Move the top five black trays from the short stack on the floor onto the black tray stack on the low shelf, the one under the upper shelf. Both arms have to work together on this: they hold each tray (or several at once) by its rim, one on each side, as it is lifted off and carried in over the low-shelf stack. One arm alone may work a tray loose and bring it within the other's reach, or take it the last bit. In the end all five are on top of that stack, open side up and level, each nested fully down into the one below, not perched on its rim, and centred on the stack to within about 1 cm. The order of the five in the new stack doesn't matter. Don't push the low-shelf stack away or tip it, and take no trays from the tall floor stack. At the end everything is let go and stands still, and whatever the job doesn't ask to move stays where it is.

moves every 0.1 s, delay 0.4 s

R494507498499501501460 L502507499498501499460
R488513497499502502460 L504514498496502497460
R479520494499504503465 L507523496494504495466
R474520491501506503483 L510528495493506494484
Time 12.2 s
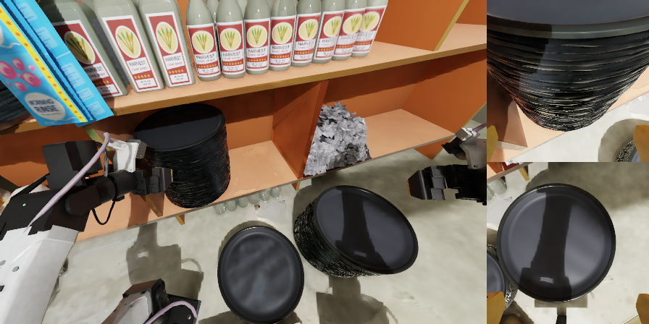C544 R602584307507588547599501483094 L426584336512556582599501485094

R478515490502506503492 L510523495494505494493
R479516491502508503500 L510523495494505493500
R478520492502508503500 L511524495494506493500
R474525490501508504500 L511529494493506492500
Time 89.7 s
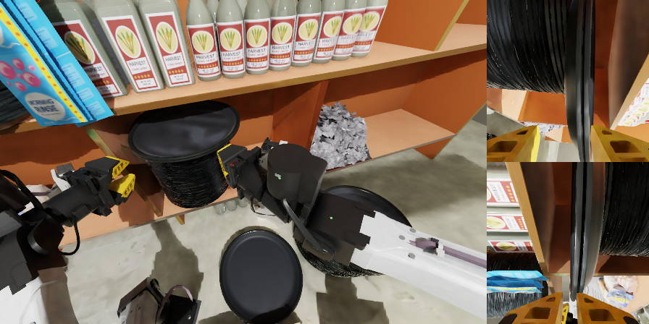C544 R480560324433500575500600499009 L427564319529521593513402518034

R491509502498499498500 L486498504498492502500
R491509503498499498500 L486499504498493502500
R492509503498499498500 L486499504498493502500
R492510503498499497500 L487499504498493502500
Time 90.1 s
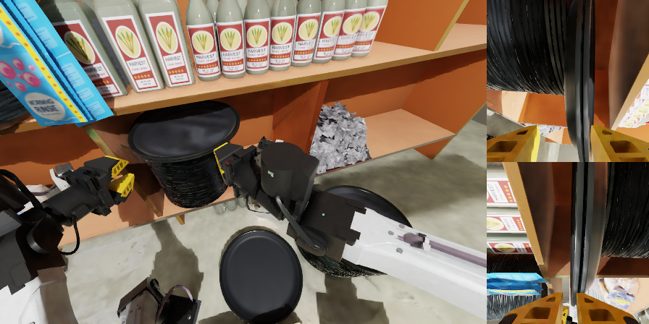C544 R479560325434500575500600499009 L426564319528521594514403518034

R492510503498498497500 L487499504498493501500
R491510503498498497500 L487499504498493501500
R491510503498498497500 L487499504498493501500
R491510503498498497500 L487499504498493501500
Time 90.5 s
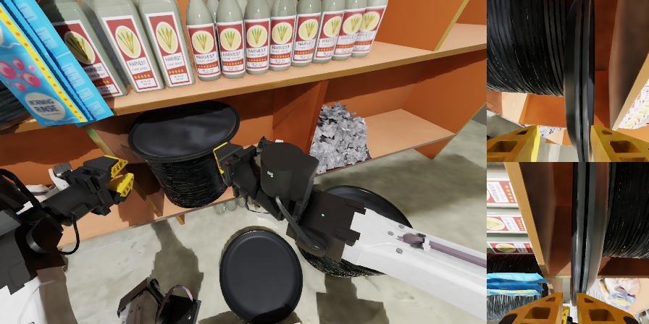C544 R479560325434500575500600500009 L426563319527521594514403518034

R491511503498498497500 L487499504498493501500
R491512503498498497500 L487499504498493501500
R493512502498498497500 L487499504498493501500
R494509501498498498500 L489500503499494501500
R494509501498498498500 L492500502499496500500
R494509500498498498500 L495500501
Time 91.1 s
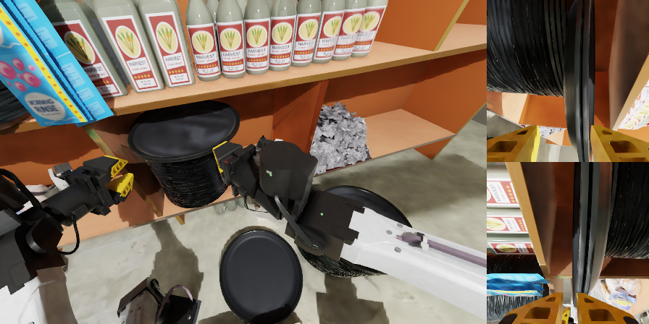C544 R478560325434500575500600500009 L426563320527521594514403518034

R494509501498498498500 L497499501
R494509501498498498500 L497499500
R494509501498498498500 L497499500
R494509501498498498500 L498499500
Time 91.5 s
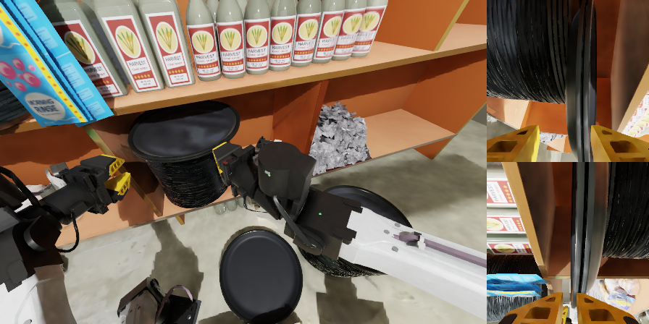C544 R478560325434500575500600500009 L424563320523523595514403520034

R494509500498498498500 L498499500
R495507500 L498499500
R497504500 L498499500
R498502499 L498499500
R497502499 L498499500
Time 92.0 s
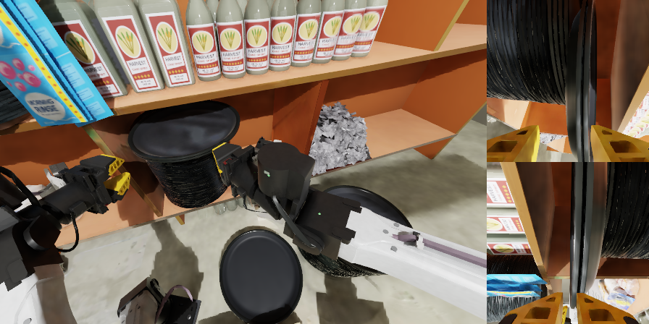C544 R478561326434501575500600499009 L424563320523523595514403520034

R496506500 L498500500
R495509502
R493509504
R492508506
R492505508
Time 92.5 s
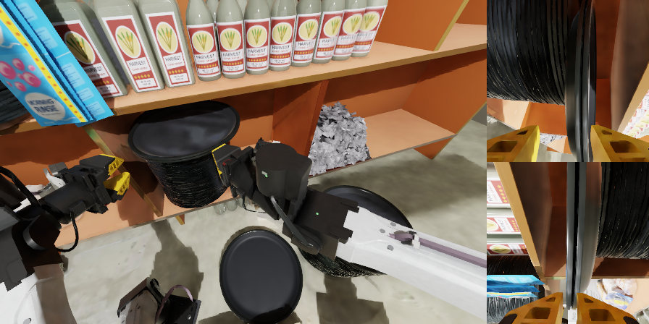C544 R477562326434502575501600498009 L423563320523523595514403520034

R493500508
R495498509
R495498509
R494499513
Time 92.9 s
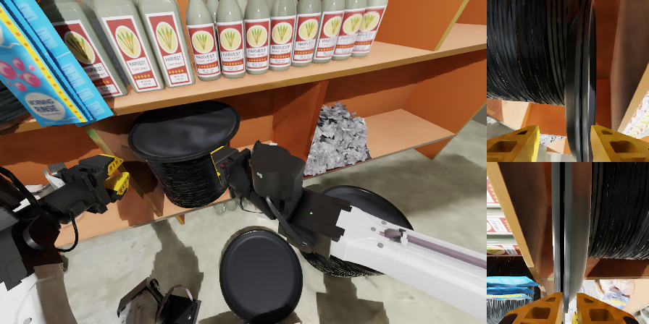C544 R476565327434503575502600497009 L423563320522523595514403520034

R493501516
R492501521
R491502526
R492501530
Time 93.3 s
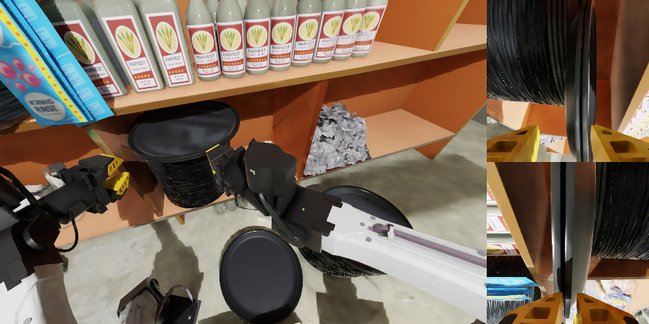C544 R473564328433502574501600498009 L423563320522523595514403520034

R495501533499503498500
R496505535499503498500
R495510535498503497500
R493519536498502496500
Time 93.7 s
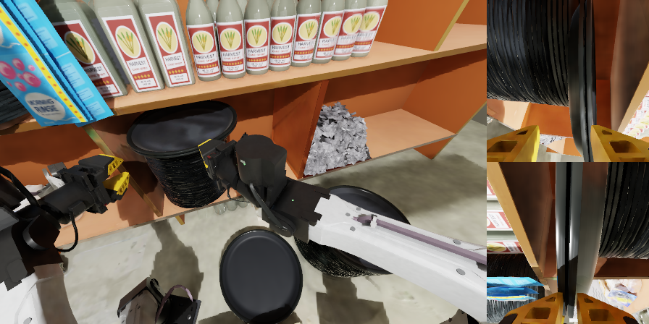C544 R468561331431501572500600499009 L423563320522523595514403520034

R494519534498502497500
R494520533499502498500
R495522532499502498500
R496526532498502497500
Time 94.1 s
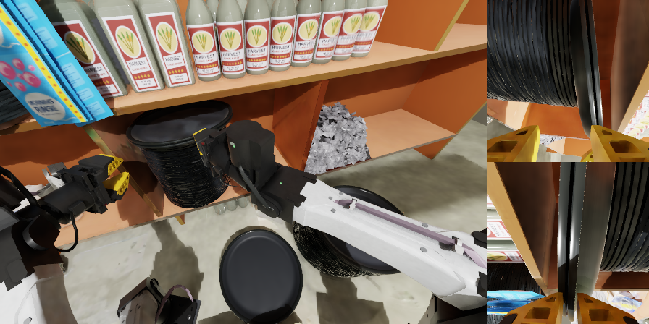C544 R465559339431500573500600499009 L423563320522523595514403520034

R496529532498502497500
R499527527498503497500
R498530526498503497500
R498530525497502496500
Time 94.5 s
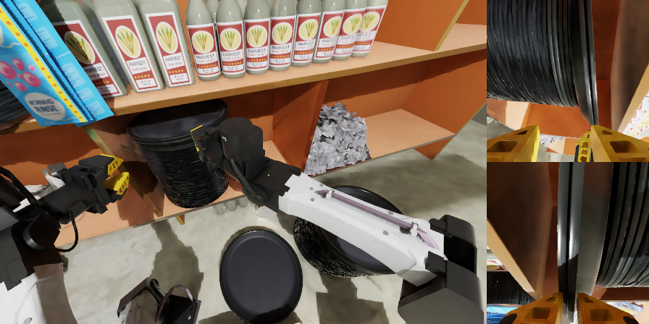C544 R461561345431500572499600499009 L423563320522523595514403520034

R498531526497503496500
R500530523497503496500
R500528522497502496500
R500527523497502496500
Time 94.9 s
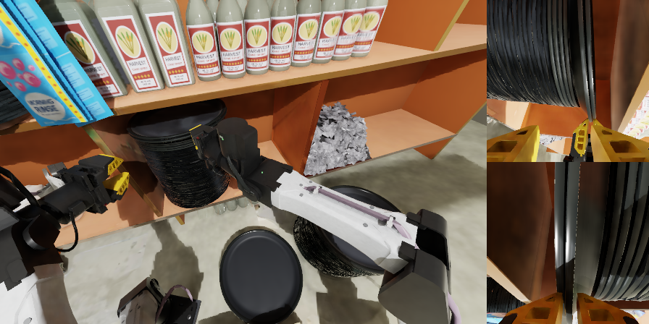C544 R459563349431499572498600500009 L423563320522523595514403520034

R499526524497502496500
R500523522497502496500
R499520520497502496500
R500519518498502497500
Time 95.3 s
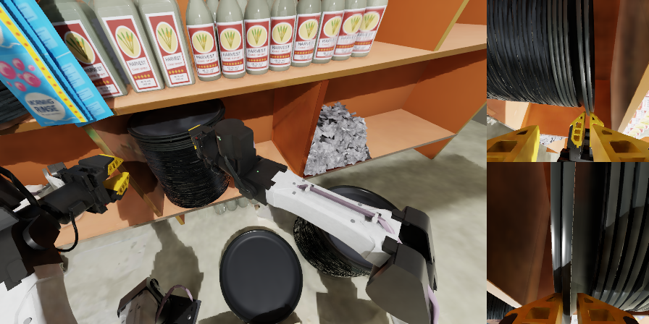C544 R457565352431498572498600500008 L423563320522523595514403520034

R501519517498502497500
R503520516498502497500
R503520516498502497500
R503520516498502497500
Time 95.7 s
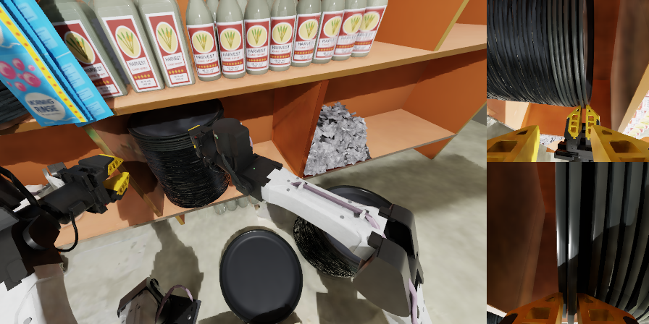C544 R456566355431500573499600499008 L423563320522523595514403520034

R503520516498502497500
R503520516498502497500
R503520516498502497500
R503520515498502497500
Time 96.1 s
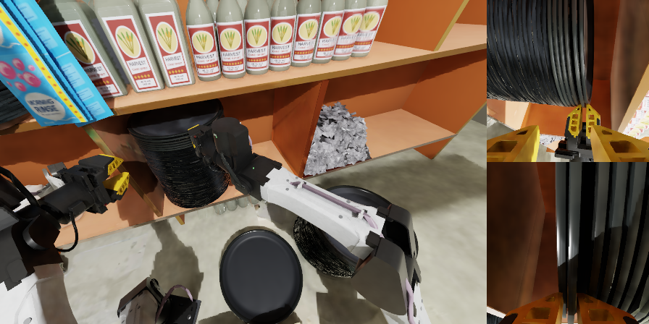C544 R456566355431500573499600499008 L423563320522523595514403520034

R506519512498502497500
R509518509498502497500
R515516503498502497500
R520514497498502497500
R527511489497502496540
R529505486498502496540
R525498489499502498520
R524485488
R524481488502502502500
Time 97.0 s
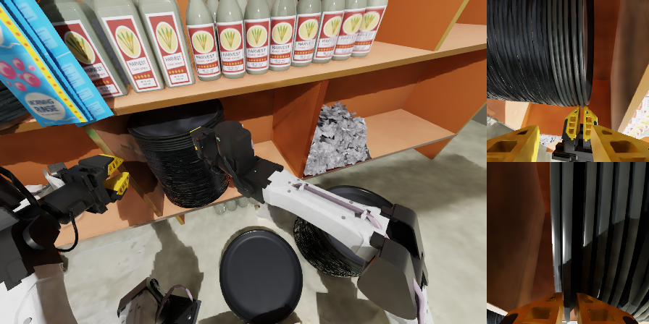C544 R458568354431501573500600499019 L423563320522523595514403520034

R523483488502502501500
R521486490
R519489492
R518490492
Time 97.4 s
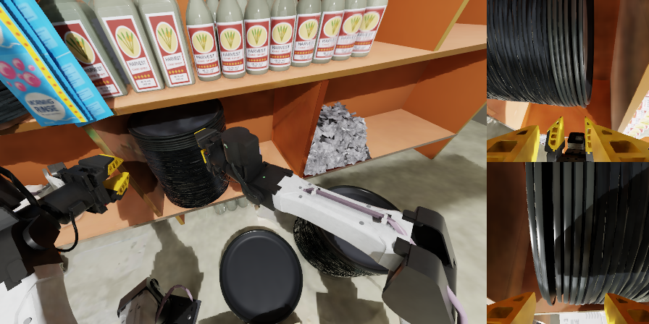C544 R462571350431505573503600496048 L423563320522523595514403520034

R517491492
R517490492
R517489492
R516490494
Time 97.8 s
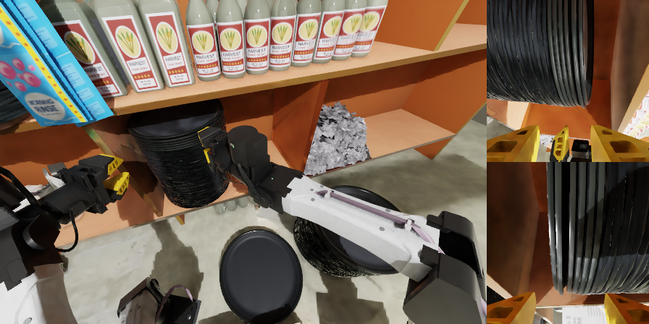C544 R465569347431505573503600496048 L423563320522523595514403520034

R514491496
R512492498
R511494498
R511494498
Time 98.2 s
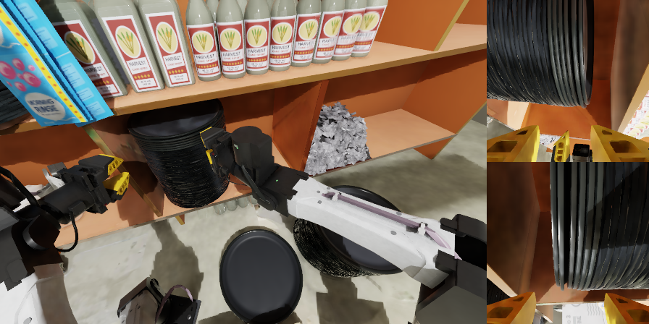C544 R467568345432505573503600496048 L423563320522523595514403520034

R511494498
R512494498
R511494498
R511494498
R511494498
R512494498
R512494498
R511494498
R511493498
R511493498
R511493498
R512493498
R512493498
R509493498
R508495499
R508496499
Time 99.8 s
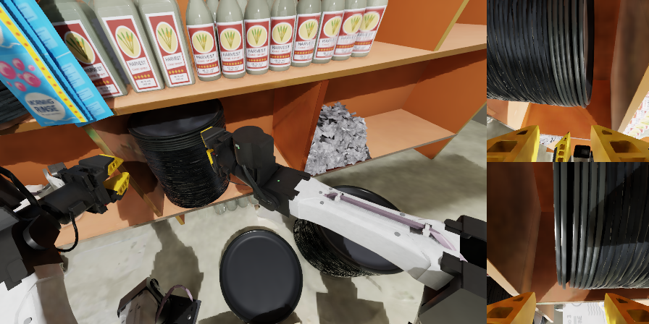C544 R468568345432504573502600496048 L423563320522523595514403520034

R507497499
R507496499
R507497499
R507496499
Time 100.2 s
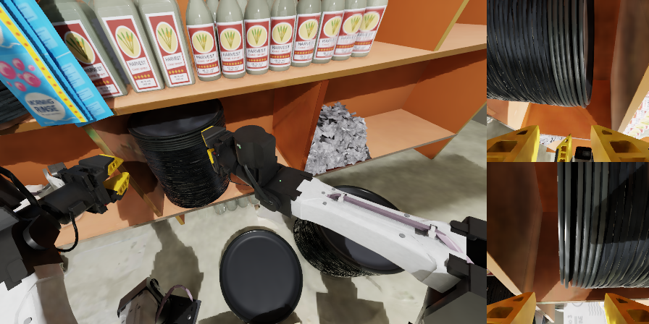C544 R468567345432504573502600497048 L423563320522523595514403520034

R498500503497501497512
R489504507494502493512
R485502515491502491520
R481507521488502489515
R480516522486501488520
R481516523486501489514
R487514518491500494509
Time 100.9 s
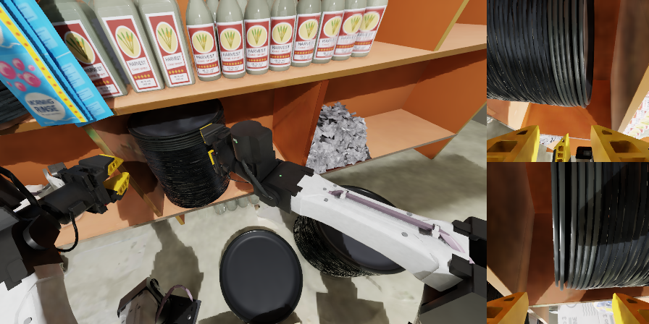C544 R468567346433512573508599491064 L423563320522523595514403520034

R492509512
R496508505
R499505503
R499507503
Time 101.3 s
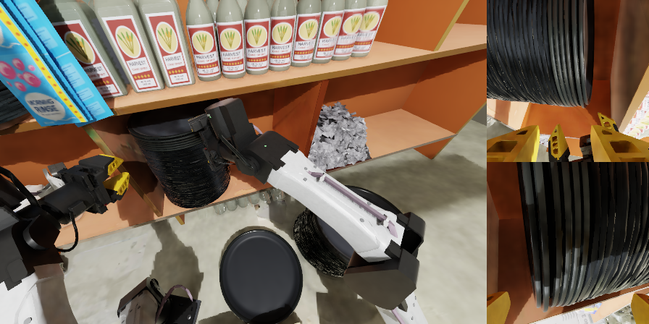C544 R462570351437534570524594475088 L423563320522523595514403520034

R499507504
R499507503
R499507504
R499511504
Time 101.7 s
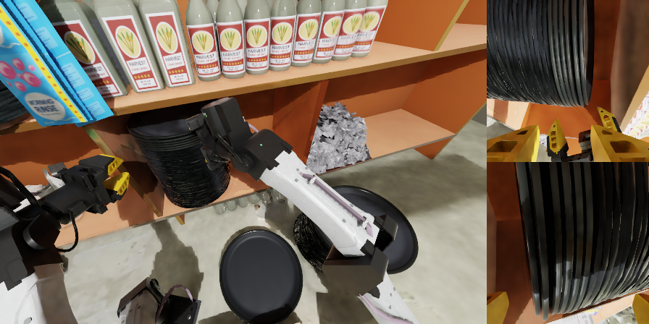C544 R461570352437534570523594474089 L423563320522523595514403520034

R498513504
R498514505497500498500
R498515505497500498500
R497514505
R497514505
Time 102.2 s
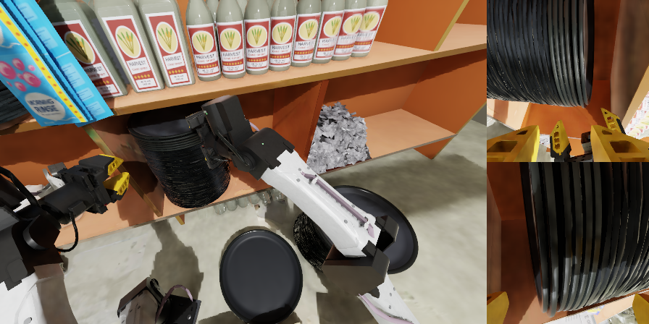C544 R461569352437533570522594475089 L423563320522523595514403520034

R497514505
R498514505
R498514504
R497514504
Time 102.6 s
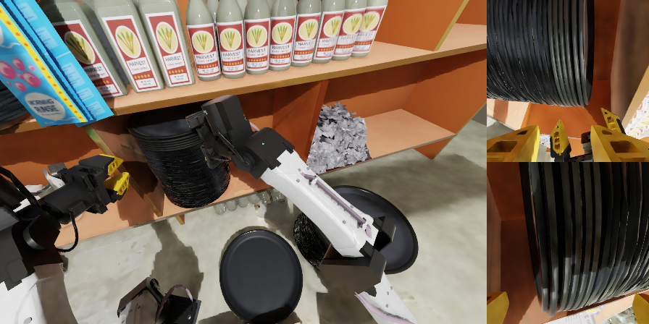C544 R461569352437533570522594475089 L423563320522523595514403520034

R497514505
R497514505
R497514505498499498500
R497514504498499498500
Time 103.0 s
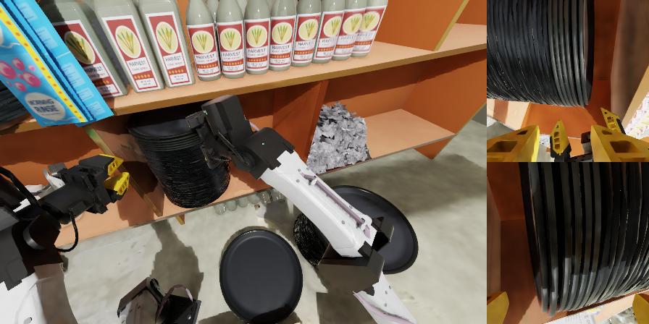C544 R461569352437533570522594475089 L423563320522523595514403520034

R497514504498499498500
R498514504498499498500
R498514504498499498500
R497514504498499498500
R497514504
R497519509498498499500
R496523514498496499500
R494527516498497499500
R492531517498497498500
R492536513497498496500
R492538510497498496500
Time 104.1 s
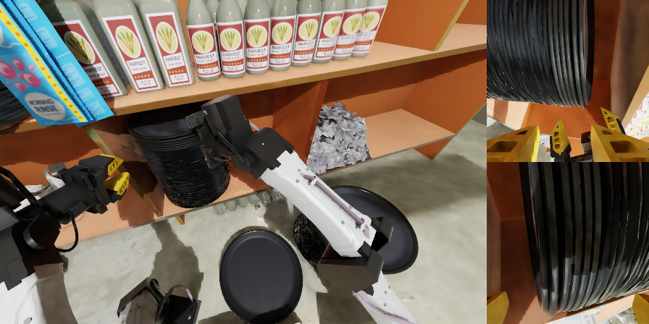C544 R461569352437533570522594475089 L423563320522523595514403520034

R497534506496498495500
R504516500498498496500
R505517499497498495500
R504520500497499495500
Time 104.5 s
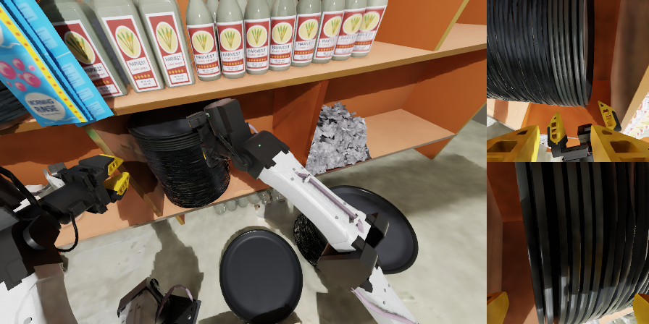C544 R459573357435531570520595476089 L423563320522523595514403520034

R503523501496499494500
R503524501496499494500
R503523501496498494500
R503523501496498494500
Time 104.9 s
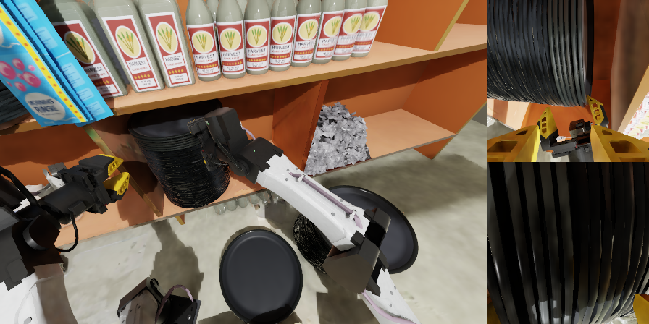C544 R458576357435531570520595476090 L423563320522523595514403520034

R503524501495499494500
R503523501496499494500
R503523501496499494500
R503524501495499494500
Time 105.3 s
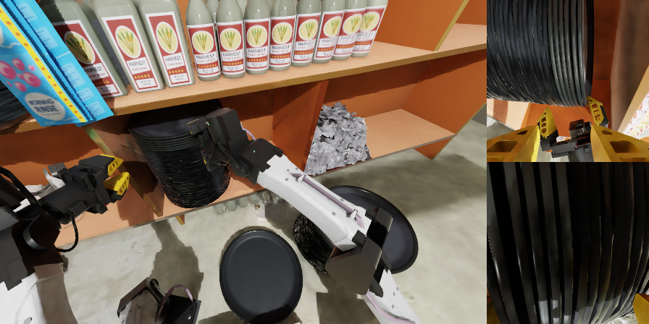C544 R458576357435530570519595477090 L423563320522523595514403520034

R503524501495499494500
R503523501496499494500
R503523501496499494500
R504523499495499494500
R505523498495498494500
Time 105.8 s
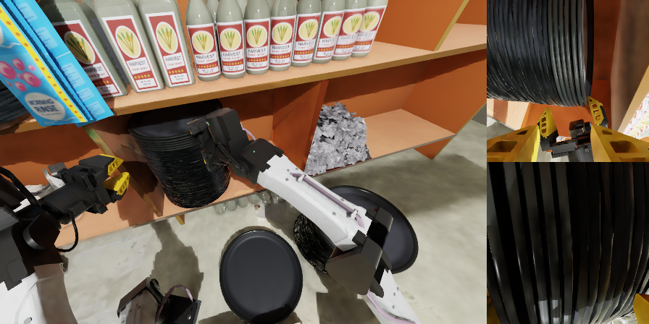C544 R458576357435530570519595477090 L423563320522523595514403520034

R505523497495498494500
R506524497496499494500
R505523498496499494500
R504524499495499493500
R503523499495499493500
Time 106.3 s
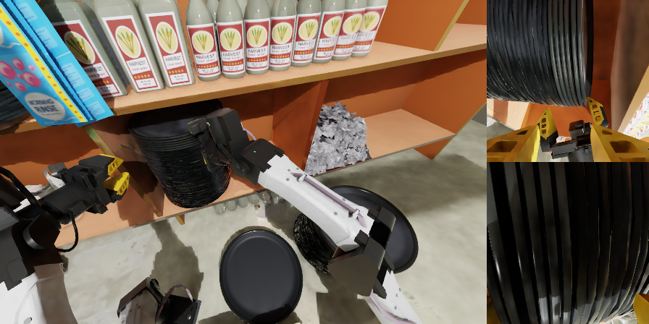C544 R458576357435530570519595476090 L423563320522523595514403520034

R503522499496498494500
R503522499496498494500
R503523499495498494500
R503523499495499493500
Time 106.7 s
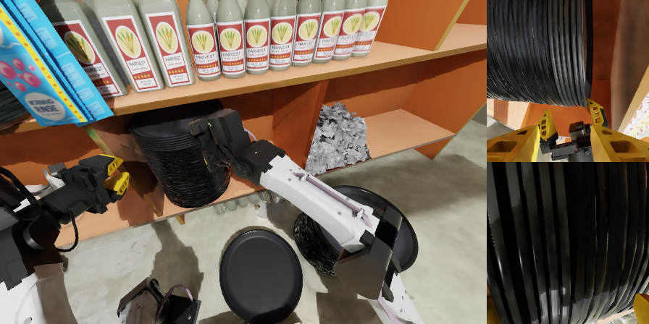C544 R459576356435530570519595477090 L423563320522523595514403520034

R503523499495499493500
R503522500496499494500
R501522501496499494500
R500522502496498494500
R499522503496498494500
R498522504496498494500
R498519505498499496500
R497514506499499498500
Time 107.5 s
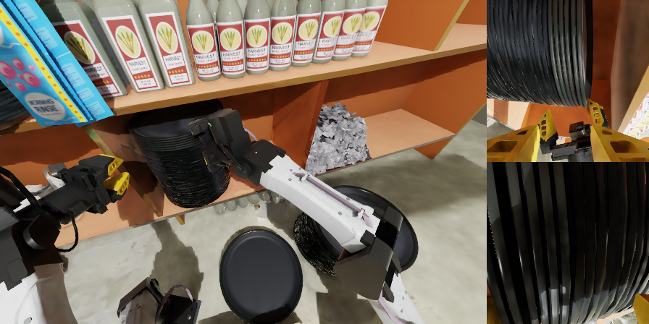C544 R459576356435530570519595477090 L423563320522523595514403520034

R498508505500499498500
R498503504
R499499503501499499500
R500498502502499500500
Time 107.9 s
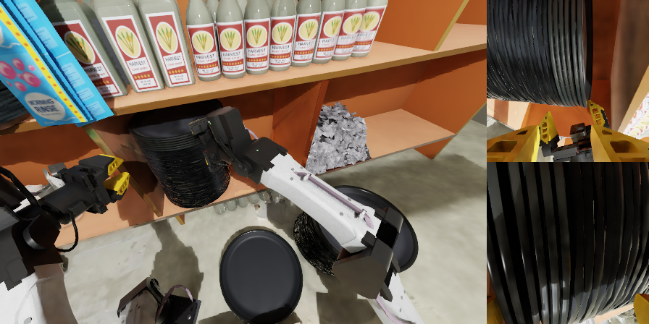C544 R460576356435532569521595475090 L423563320522523595514403520034

R504501496502498500500
R509503490502498500500
R518499480
R523491474502499500500
